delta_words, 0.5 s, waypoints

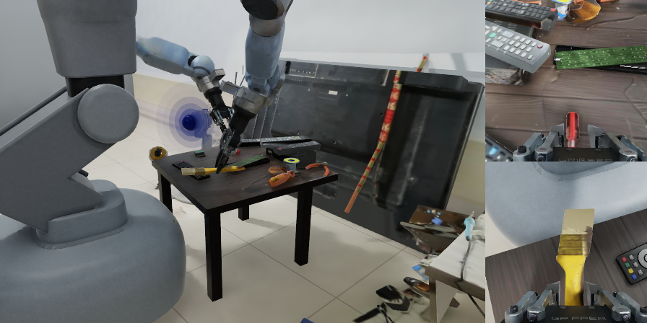R -73 387 1024, -42 90 -9, -21 0 98, 29. L -41 386 1355, 38 78 -49, -79 1 -61, 29. Camera 448, 0 34 94, 100 0 0

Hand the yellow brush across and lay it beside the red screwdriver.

R up 2 away 63 cw 15 close 15 L left 10 up 39 near 2 cw 2 open 1
